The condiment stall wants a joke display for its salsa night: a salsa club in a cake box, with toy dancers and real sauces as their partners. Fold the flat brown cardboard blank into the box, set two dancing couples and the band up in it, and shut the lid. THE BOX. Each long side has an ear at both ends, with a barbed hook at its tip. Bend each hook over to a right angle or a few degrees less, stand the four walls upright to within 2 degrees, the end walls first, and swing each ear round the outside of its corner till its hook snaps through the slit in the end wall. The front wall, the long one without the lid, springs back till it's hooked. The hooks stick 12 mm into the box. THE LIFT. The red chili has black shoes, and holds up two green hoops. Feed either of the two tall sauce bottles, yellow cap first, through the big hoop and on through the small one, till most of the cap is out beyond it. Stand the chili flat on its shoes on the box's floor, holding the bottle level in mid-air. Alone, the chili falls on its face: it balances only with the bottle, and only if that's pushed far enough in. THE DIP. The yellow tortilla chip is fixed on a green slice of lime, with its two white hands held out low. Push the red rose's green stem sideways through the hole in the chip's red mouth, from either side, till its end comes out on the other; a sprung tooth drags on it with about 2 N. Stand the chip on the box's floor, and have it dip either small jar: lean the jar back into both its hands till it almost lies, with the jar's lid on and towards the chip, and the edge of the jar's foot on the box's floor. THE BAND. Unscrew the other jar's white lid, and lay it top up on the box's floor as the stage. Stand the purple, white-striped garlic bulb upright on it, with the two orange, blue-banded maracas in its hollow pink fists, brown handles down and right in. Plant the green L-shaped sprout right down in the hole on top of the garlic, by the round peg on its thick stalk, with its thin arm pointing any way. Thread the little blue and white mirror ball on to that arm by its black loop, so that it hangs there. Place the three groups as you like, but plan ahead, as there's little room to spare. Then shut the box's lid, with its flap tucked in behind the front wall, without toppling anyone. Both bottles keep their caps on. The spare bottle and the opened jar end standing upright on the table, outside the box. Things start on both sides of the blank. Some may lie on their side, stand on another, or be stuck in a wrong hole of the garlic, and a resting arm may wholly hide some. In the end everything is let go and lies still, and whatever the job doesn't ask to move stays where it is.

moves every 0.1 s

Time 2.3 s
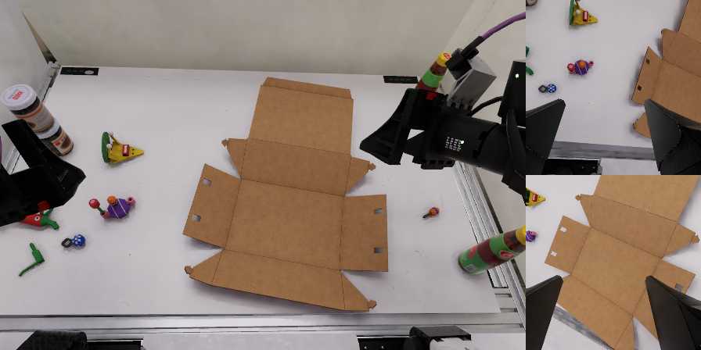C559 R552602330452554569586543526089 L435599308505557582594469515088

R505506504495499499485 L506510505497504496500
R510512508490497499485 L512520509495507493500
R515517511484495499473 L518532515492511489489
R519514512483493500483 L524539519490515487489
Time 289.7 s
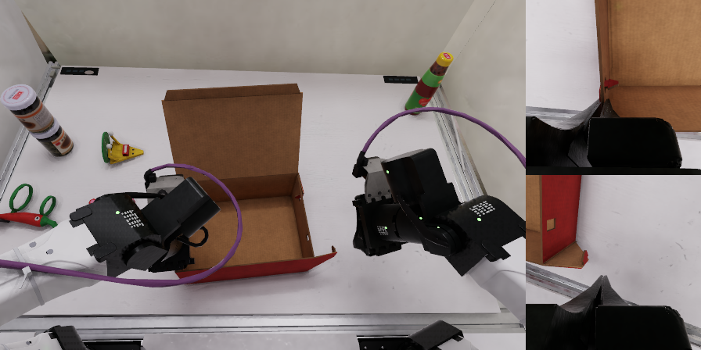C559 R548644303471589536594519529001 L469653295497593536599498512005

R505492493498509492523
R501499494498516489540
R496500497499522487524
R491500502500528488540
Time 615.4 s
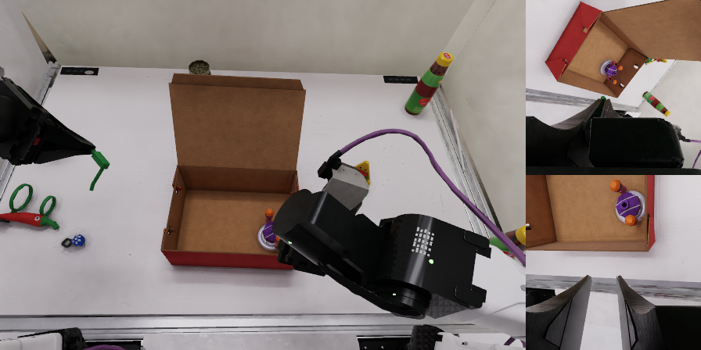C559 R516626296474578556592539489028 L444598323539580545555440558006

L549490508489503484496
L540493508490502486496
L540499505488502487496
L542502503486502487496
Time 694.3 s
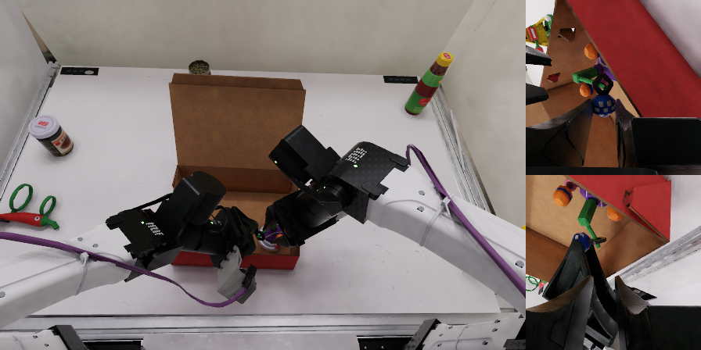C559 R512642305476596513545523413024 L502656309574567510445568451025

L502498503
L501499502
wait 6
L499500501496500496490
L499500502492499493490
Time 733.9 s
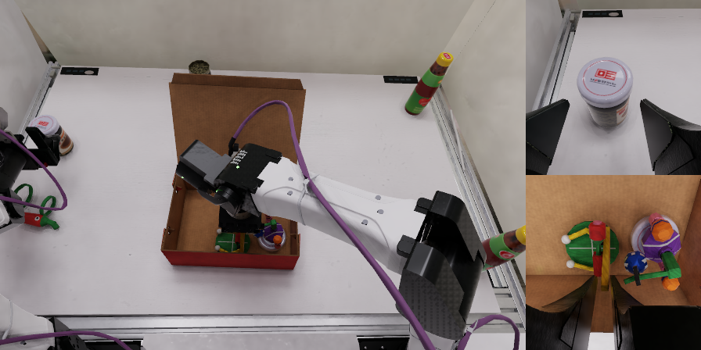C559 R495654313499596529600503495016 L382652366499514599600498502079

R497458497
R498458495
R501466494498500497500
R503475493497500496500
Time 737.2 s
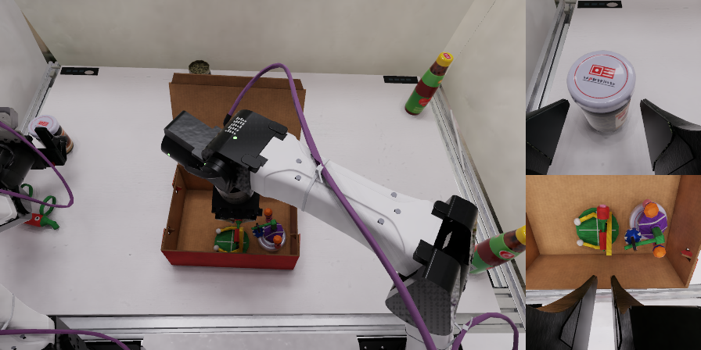C559 R494639312500596528600502494016 L383658370499517599600497501079

L499499511503500501500
L499498510503500501500
L499498511503500501500
L499500511
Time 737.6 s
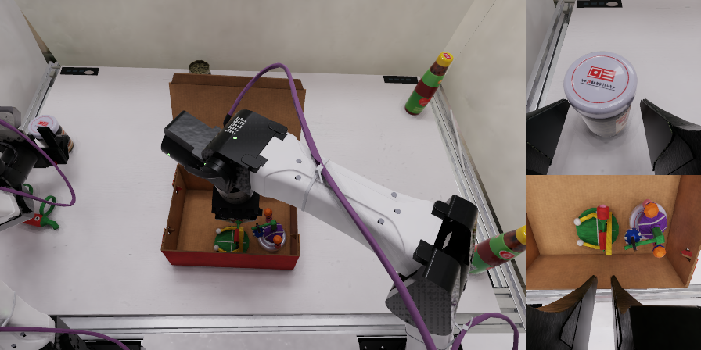C559 R494639312500596528600502494016 L382660372499517599600497501079

L499500511
L499498510503500501500
L499497508503500501500
L499495506503500501500
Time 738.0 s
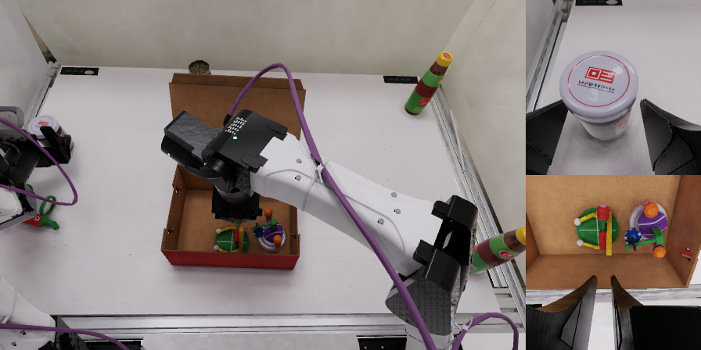C559 R494639312500596528600502494016 L382661373499517599600497501079

L499494506503500501500
L499494506503500500500
L499495506
L499495506
L499495505
L499495505
L499495505
L499495505
L500495505
L500496504
L500497503
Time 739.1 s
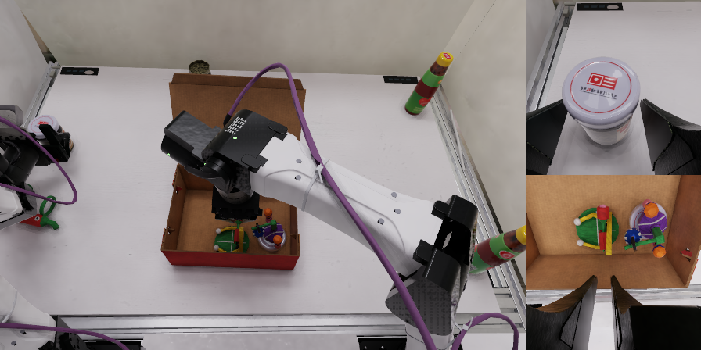C559 R494639312500596528600502494016 L382660374499515599600497501079

L500498502
L500499502
L500499502
L500499502
L500498501
L500498501
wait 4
L501499501500500501460
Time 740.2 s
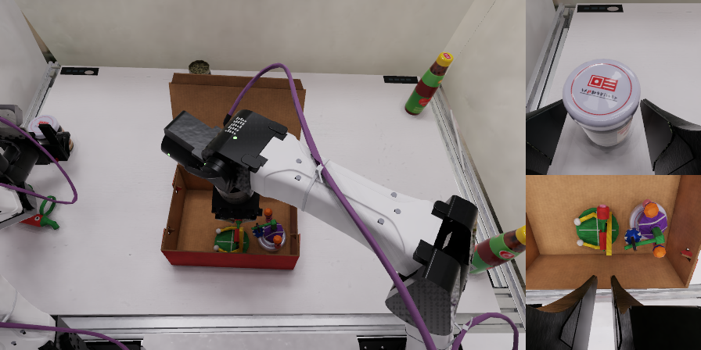C559 R494639312500596528600502494016 L382660374499515599600497501074

L501499501500500501460
L500500501500500501460
L499500500500500501460
L500500500500500500460
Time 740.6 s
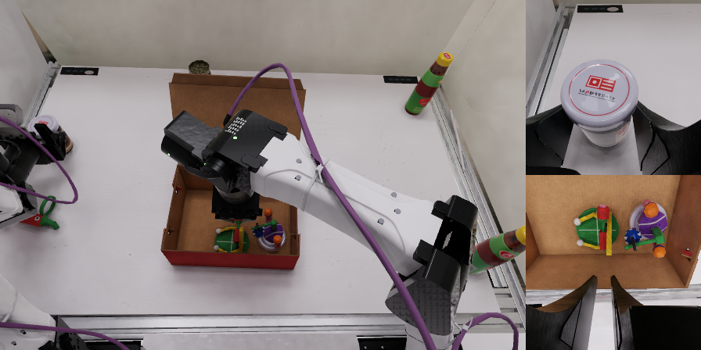C559 R494639312500596528600502494016 L382660374499515599600497501060

L500500500500500500460
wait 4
L500485500
L500469500
L500454500
L500440499
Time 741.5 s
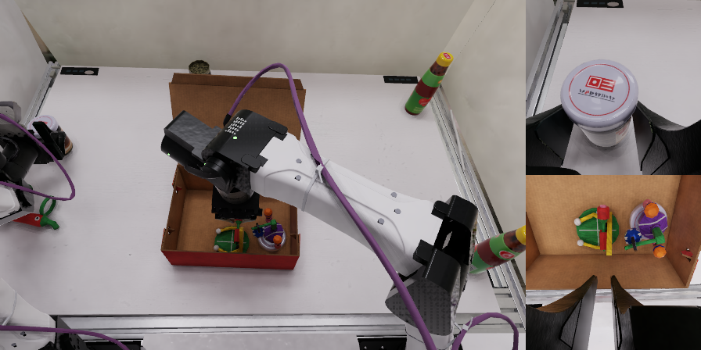C559 R494639312500596528600502494016 L382659374499520598600495502060

L499435501504500503490
L498432504508500505490
L498444504508500505490
L498457503507500504490
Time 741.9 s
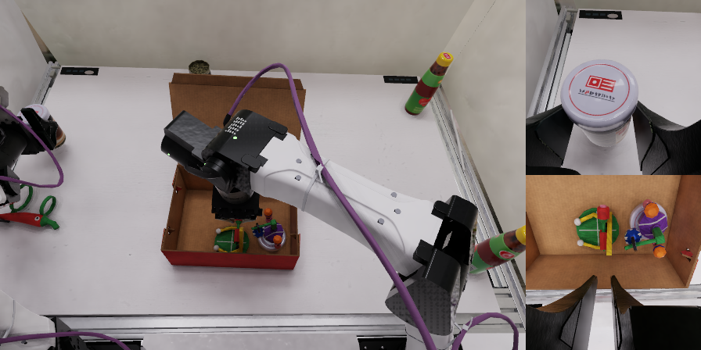C559 R494639312500596528600502494016 L382650373499521598600494503060

L499464503507501504490
L498464504508501505490
L498460505510501506490
L498459506511501506490
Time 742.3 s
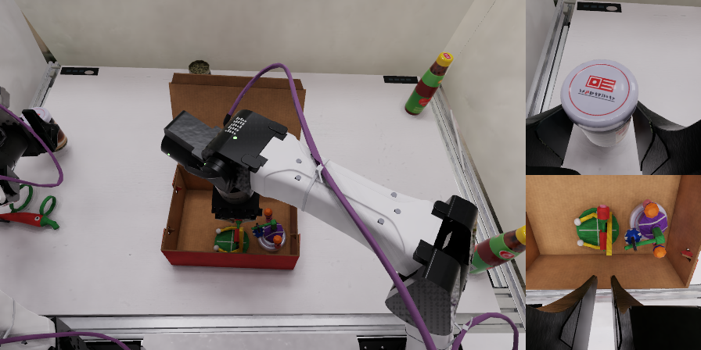C559 R494639312500596528600502494016 L383651373499524597600493503060

L498458506511501506490
L497458506511501506490
L497458506511501506490
L498458506511501506490
L497458506511501506490
L497458506511501506490
L497458506511501506490
L497458506511501506490
L498458506511501506490
L498460505511501506490
L498465504509501505490
L499474503507501504490
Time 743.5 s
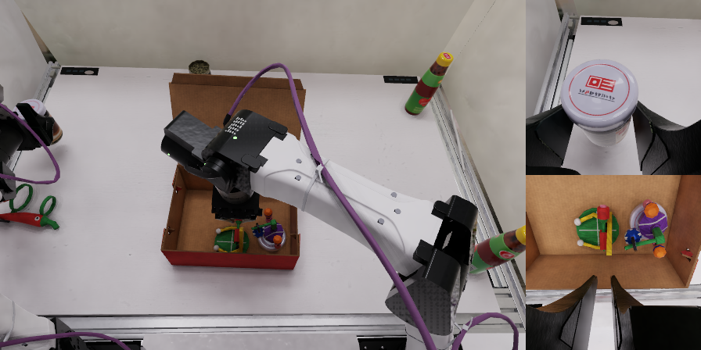C559 R494639312500596528600502494016 L382646374498519598600495503060

L499480502506501503490
L499482502505501503490
L500482502505501503490
L499482502505501503490
L499482502505501503490
L499482502505501503490
L500482502505501503490
R506490503502501501500 L501472499504503505490
R513480506504503501500 L503462496502505506490
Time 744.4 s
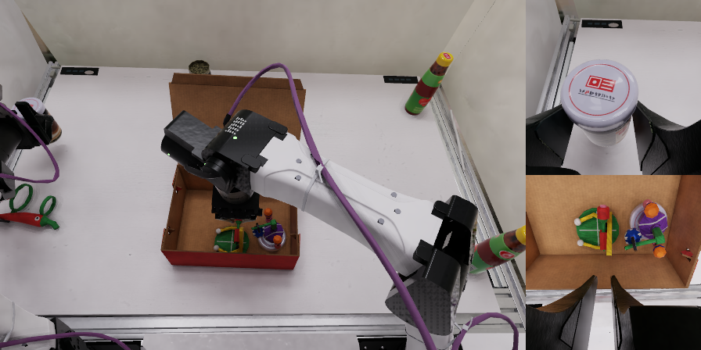C559 R494639312500596528600502494016 L382644374499519598600495502060

R527481511509506502515 L508464491499509509490
R539483515514509503515 L512472487496513512490
R542486514514509503512 L513488486494513511490
R543489519516510503500 L516504484490514510490
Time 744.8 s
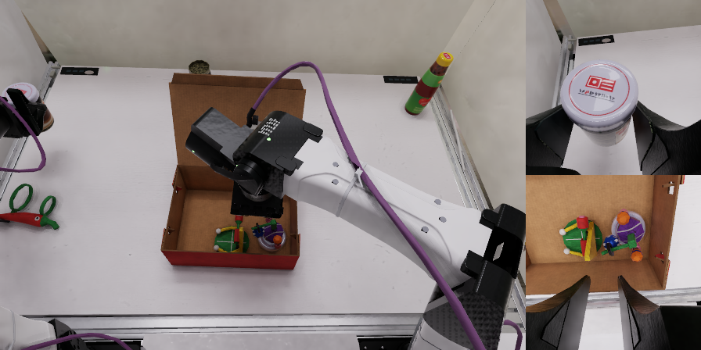C559 R504635315501593537599504488030 L386633372507519598600505492060

R539495523518510503500 L518511482488514510490
R537503522516510502500 L517509482489513509490
R539502525516510502500 L520502482490514510490
R538498529518509502500 L523497482491515511490
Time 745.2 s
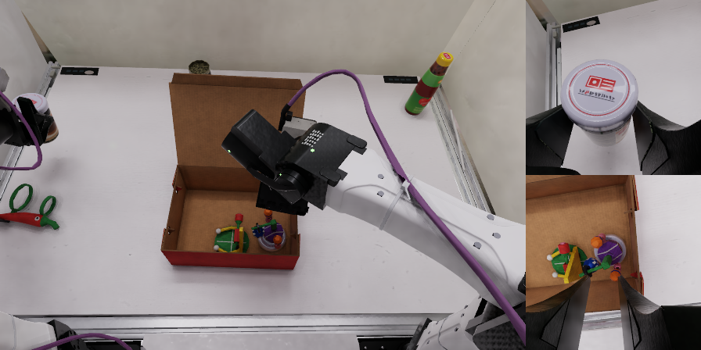C559 R515636320503588548598508480031 L390636367514530594598511482060

R539499529518508502500 L524497482491515511490
R541500530518507500516 L528499480491515510490
R540500532518506500516 L533502479490516509490
R540500534519506499512 L536504478489516509490
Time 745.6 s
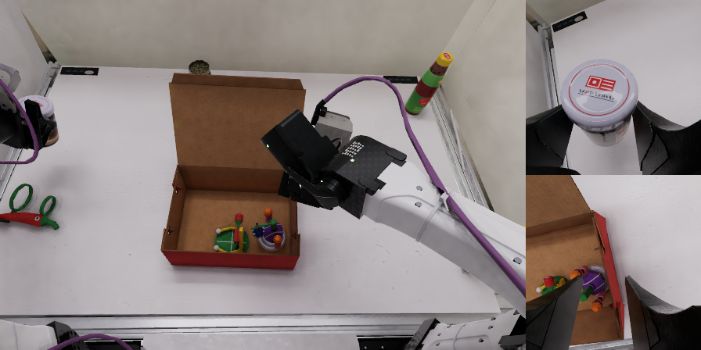C559 R527637328507580560596512474046 L395634362520539590594519471060

R529499526515504499500 L528504483491513506490
R528498527515504499500 L528503482491513506490
R529498528515503499500 L529503481491513506490
R538502531516504498500 L533503478489514507490
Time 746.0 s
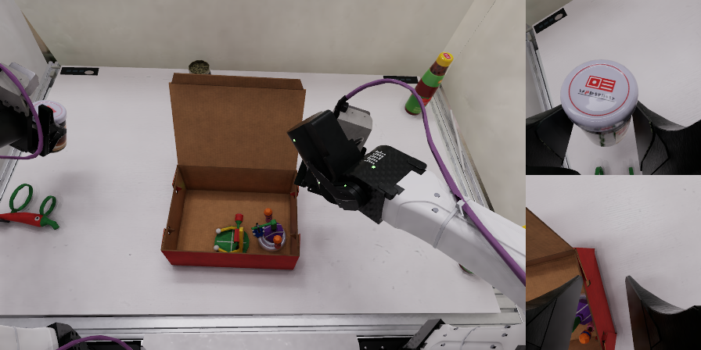C559 R536638336510572568595514471046 L402633358527546584589522460060

R531500525513503498500 L528502482491512506490
R528498527514502498517 L528502481491511507490
R527497529515501498517 L528504479490511507490
R536501532515502497512 L532506475488512508490
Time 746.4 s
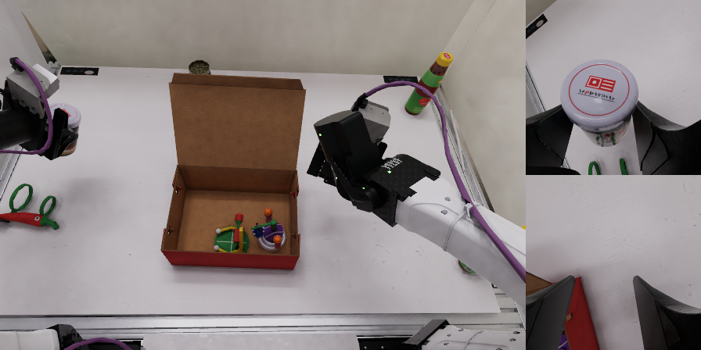C559 R546640343514565575594515469063 L411631354532553578583524449060

R529500525513502498500 L526505479490510506490
R526497526514501498500 L527505478490510506490
R524497528515499498500 L527506477489510507490
R532500531515500497500 L533506474487511508490
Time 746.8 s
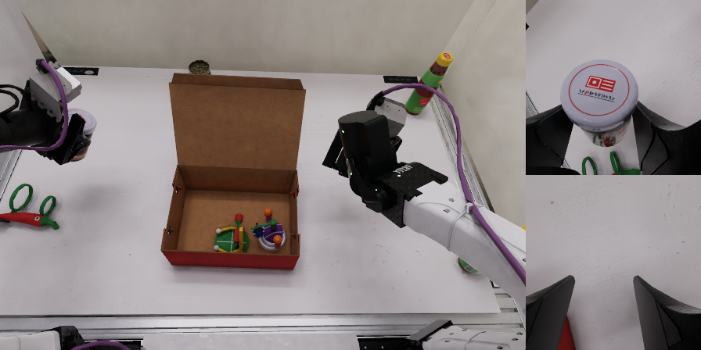C559 R555641351519556581593515467063 L419630350536560571576525440060

R525500525512499498500 L527505478489509506490
R521501527512497498508 L527505476489509507490
R520505528512495498508 L526507474488509507490
R528510531513496497506 L531507472486511508490
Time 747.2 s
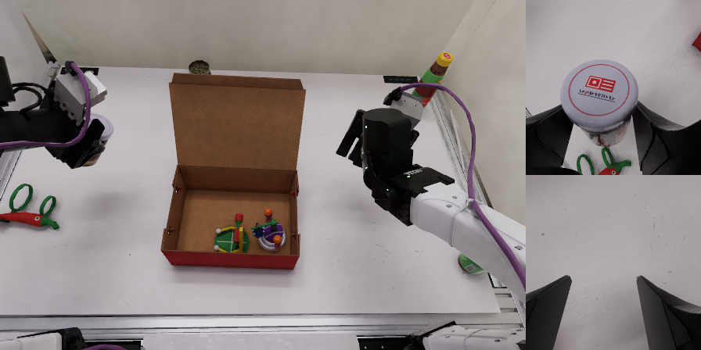C559 R564641358523547585593516467071 L428629345538567564569526432060

R522509524510496498500 L526507476488509506490
R519505525511494497500 L525508475488509507490
R519501528513493497500 L524509473487508508490
R527503531515493496500 L530509470486510509490
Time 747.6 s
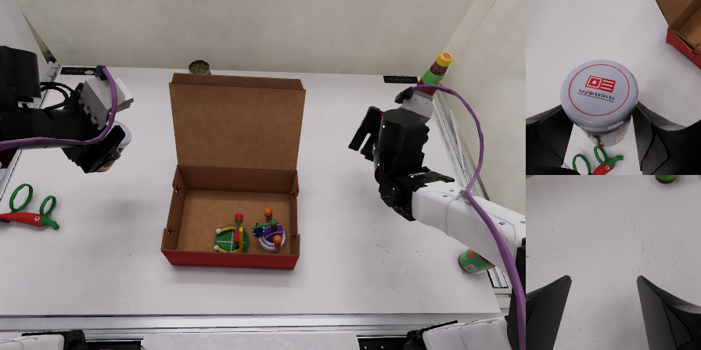C559 R573643366524539589594515468071 L437628341540573556561524424060

R521505523511494497500 L524508475488509507490
R520504522512493496500 L522510474487508507490
R519499524514491496500 L521512473485508508490
R526501528516491495500 L527512471484510509490
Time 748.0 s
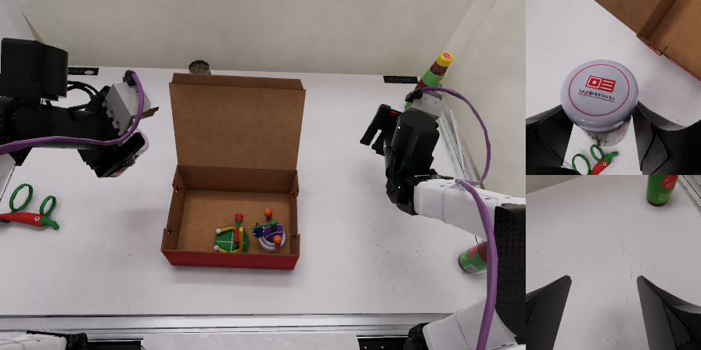C559 R582646374524531592595514471071 L446625336541578548552524418060

R521503520512493496500 L523514475485509507490
R519501520513491495500 L520520475483508508490
R519495522515489495500 L517524474481507510490
R527496526517489494500 L523524472480508511490
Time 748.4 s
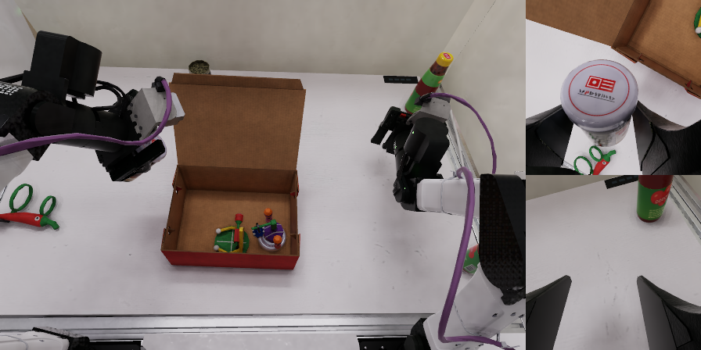C559 R591652379522524595596513475071 L455625332541582540542521412060

R522495521514491495500 L518521475483507509490
R520488524516489494500 L516521474483507509490
R518481527519487493500 L513522473482506510490
R525483530521486492500 L519522471481508512490
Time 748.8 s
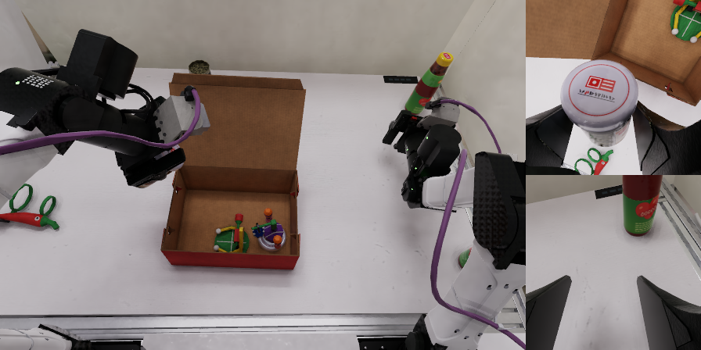C559 R600655385518515597597511480071 L463625328540586531533517407060

R522488521516489494500 L515522474482507510490
R521490517515488493500 L512524472482507511490
R519486518517485492500 L508525472481507512490
R525486522519484491500 L512525470481509513490
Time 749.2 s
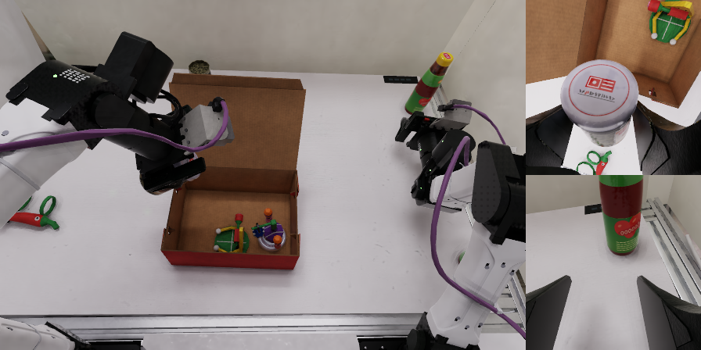C559 R610657391512505599599509487071 L470626324539590521524512404060

R530493521517485491500 L518528466478513514490
R525494519515485492500 L517530463477515515490
R510488516513486493500 L507528467479511514490
R497484514510488494500 L502528467480512515490
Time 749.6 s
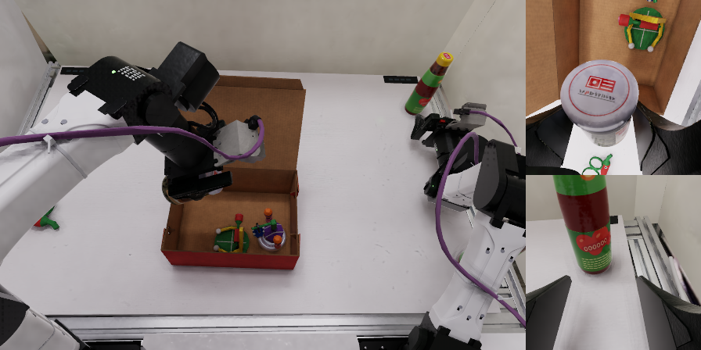C559 R620660397505495600600506495071 L479630319535594507512503401060

R489484512507491496500 L498527467480512514490
R489485512506493496500 L498525468481513514490
R490489509505494497500 L496524471482510513490
R492496504503495498500 L493523471482509513490
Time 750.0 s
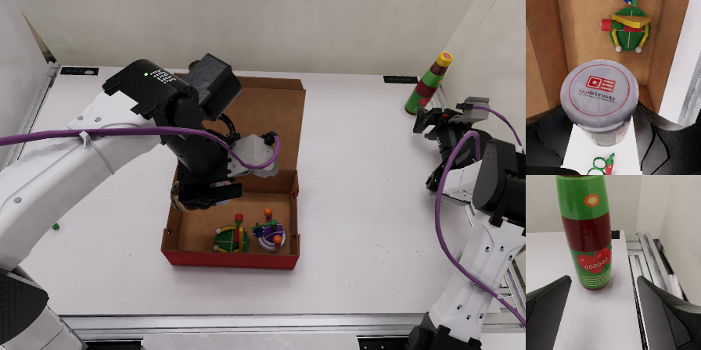C559 R621656400502490599600504498071 L482633316530595498503498400060

R491499501502495499500 L491520472483508512490
R491498501502495499500 L491520473483509512490
R491497501502496498500 L491520472483509512490
R491496501502496498500 L490520472483508511490
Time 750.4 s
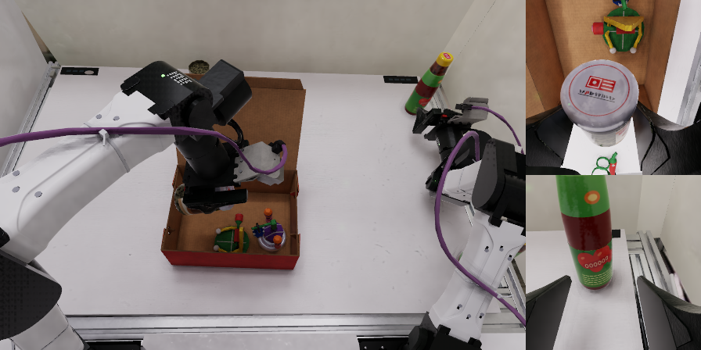C559 R621657400502490600600504498071 L483635315527596494497494400060

R491496501502496498500 L489520472483508511490
R491496501502495499500 L488520472482508511490
R491496501502495499500 L487518473483506511490
R491496501502495498500 L487516474484505510490
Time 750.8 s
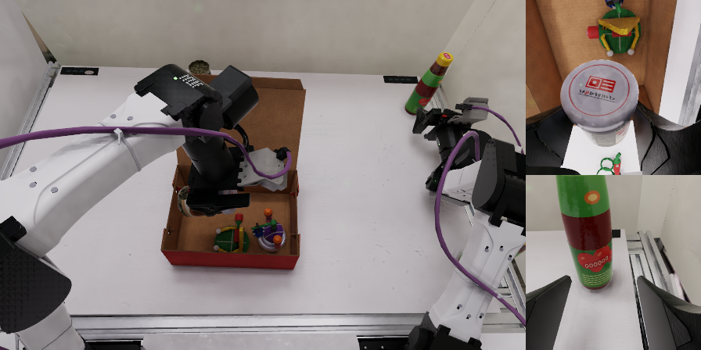C559 R621657400502490600600504499071 L484637315525596490493492401060

R491496501502496498500 L486514474485504510490
R491496501502496498500 L485512475485503509490
R492496501502496499500 L485512475485503509490
R491496501502496499500 L485512475485503509490
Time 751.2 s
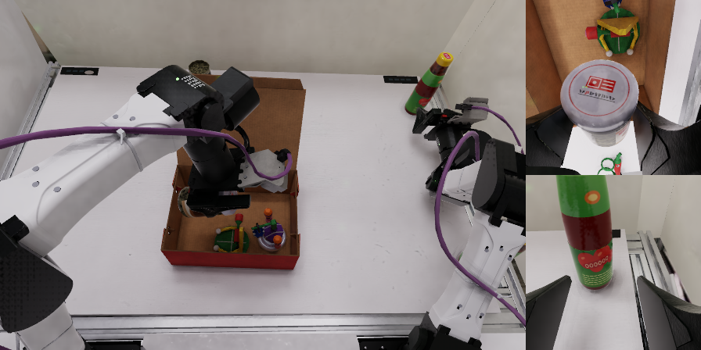C559 R621657400502490600600504499071 L484637314524597490492492401060

R491496501502496499500 L485512475485503509490
R491496501502495498500 L485512475486502509490
R491496501502495498500 L486512475486502509490
R490497501502495498500 L486512476486502509490
R491496501502496499500 L485512476486502509490
R492496501502496499500 L485512476486502509490
R492496501502496499500 L485512476486502509490
R491496501502496498500 L485512476486502509490
R491496501502496498500 L485512476486502509490
R491496501502495498500 L486511476486502509490
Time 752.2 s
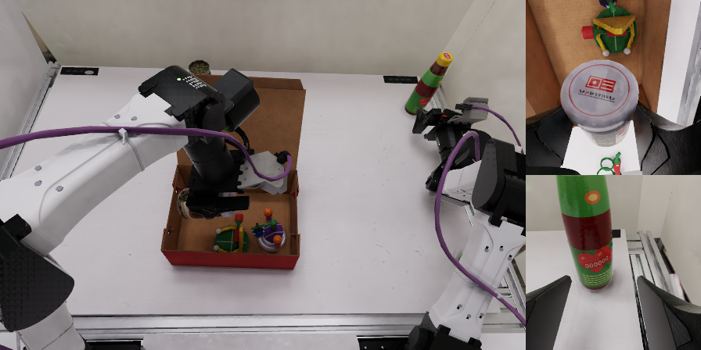C559 R621657400502490600600504499071 L484638313523596487491489401060

R491496501502495499500 L487510478487502508490
R491496501502495498500 L488506482490501507490
R491496501502496499500 L489502485493501505490
R491496501502496498500 L489501486494500505490
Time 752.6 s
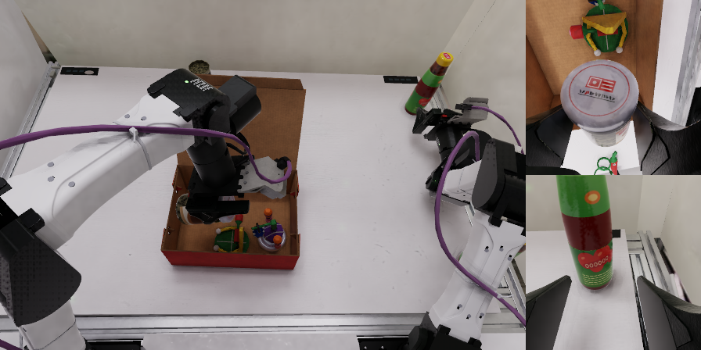C559 R621657400502490600600504499071 L483639312520596483490484402060

R492496501502496499500 L490501486494500505490
R491496501502496498500 L490501486494500505490
R491496501502496498500 L490501486494500505490
R491496501502495498500 L490501486494500505490
R491496501502495499500 L489501486494500505490
R491496501502495498500 L490501487494500505490
R491496501502496499500 L492501490495500504490
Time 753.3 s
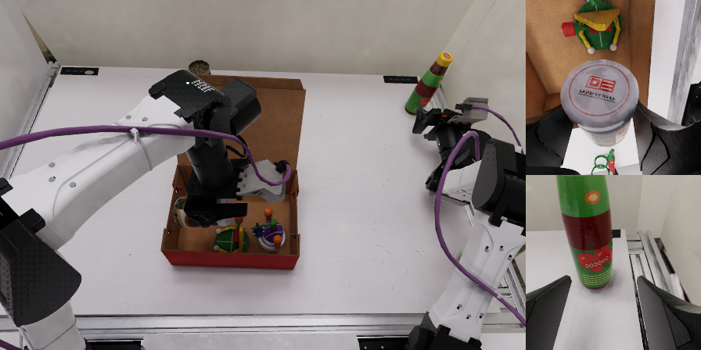C559 R621657400502490600600504499071 L482639310518596480490482402060

R491496501502496498500 L494500493496500503490
R492496501502496499500 L495500494497500502490
R491496501502496498500 L495501495497500502490
R491496501502496498500 L496501495497500502490
R491496501502496498500 L496501495497500502490
R491496501502495499500 L496501495497500502490
R491496501502495498500 L496501495497500502490
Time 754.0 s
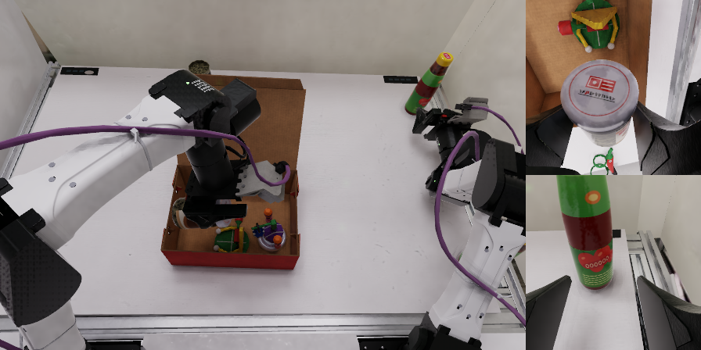C559 R620657400501490600600504499071 L482639309518596479491481402060

R492496501502496499500 L496501495497500502490
R493496500502497499500 L496501495
R494496500502497499500 L497501497
R494496500502497499500 L498500498
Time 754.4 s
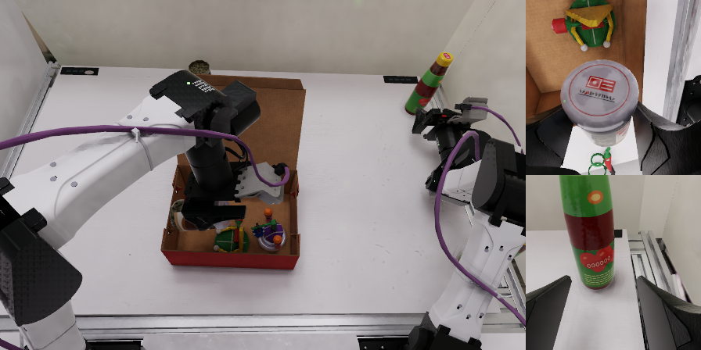C559 R620657400501490600600504499071 L481639308516596478491479403060

R494496500502497499500
R494496500502497499500
R494496500502497499500
R494496500502497499500
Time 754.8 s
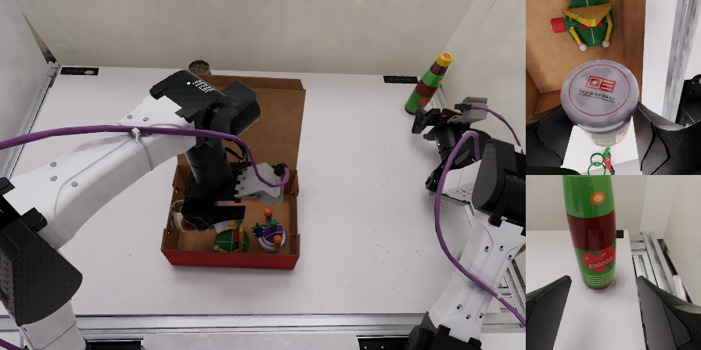C559 R619656400500490599600504501071 L481639308516596477491478403060

R495497500
R497498500
hold
hold
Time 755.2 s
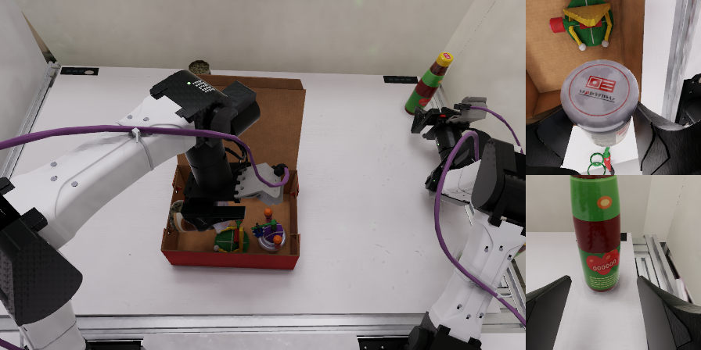C559 R618656400498489599600503502071 L481639308516596477491478403060

hold
L500507500
L500514500
L501520500
L502522502
L505521504503500498490
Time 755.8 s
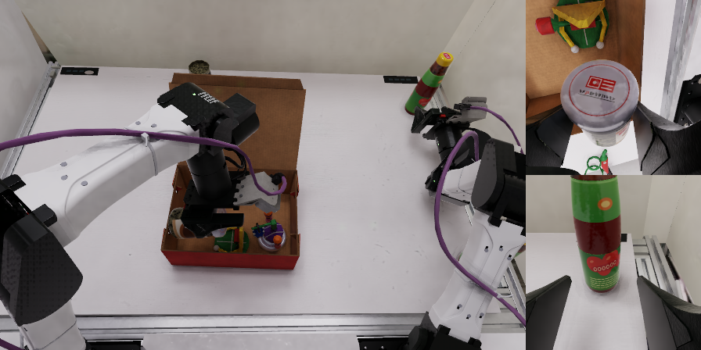C559 R618655400498488599600503502071 L479645306514596474491475404060

L506521505504500497490
L506520505504500497490
L506520505504500497490
L506513505505500497490
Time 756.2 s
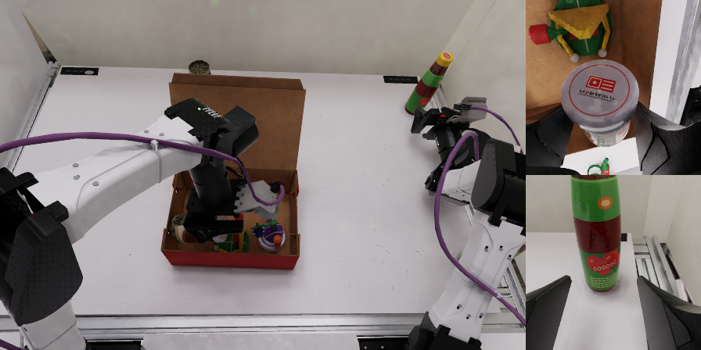C559 R618656400498488599600503502071 L479652306514596474491475404060

L506512505504500497490
L506510504504500497490
L506510504504500497490
L505508503503500498490
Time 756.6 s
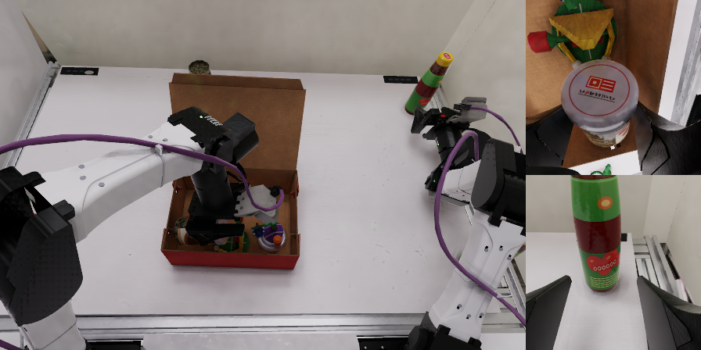C559 R618656400498488599600503502071 L480656306514596475491476403060

L505507503503500498490
L505507503503500498490
L504509502503500498490
L504510501
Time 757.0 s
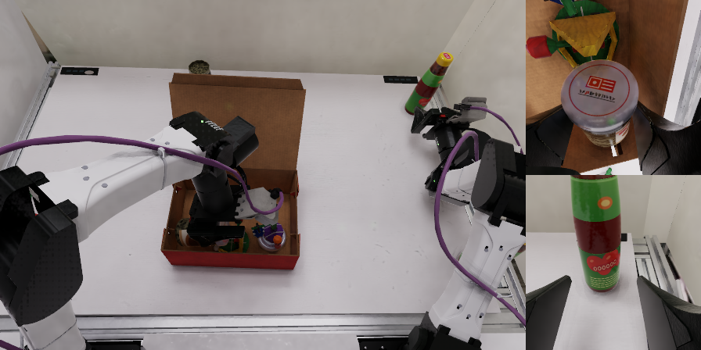C559 R618656400498488599600503502071 L480658306515596475491476403060

L504507502
L505503503503500499490
L504501503
L504500503
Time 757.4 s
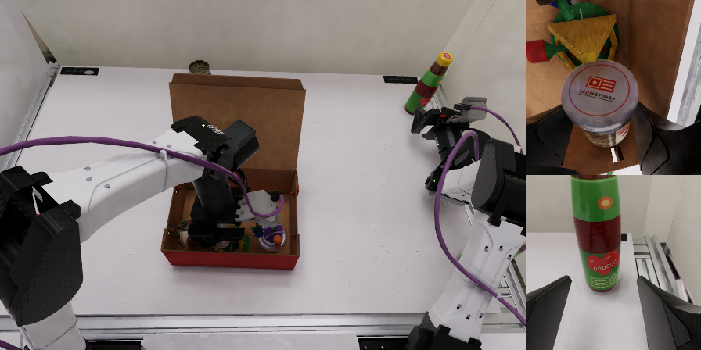C559 R618656400498488599600503503071 L480659306515596475490477403060

L503500503
L503500503
L503500503
L503500503
L503500503
L502500503
L501500503
L500500502
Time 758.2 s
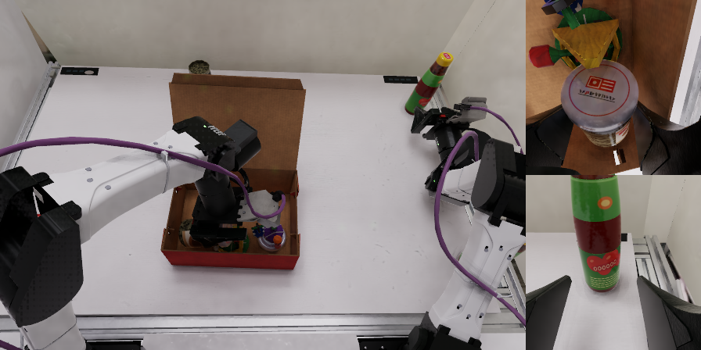C559 R618656400498488599600503503071 L481659307516596477489478403060

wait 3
L498499501
L498499501
L498499501
L498499501
L498499501
hold
hold
L499502500
L499504500
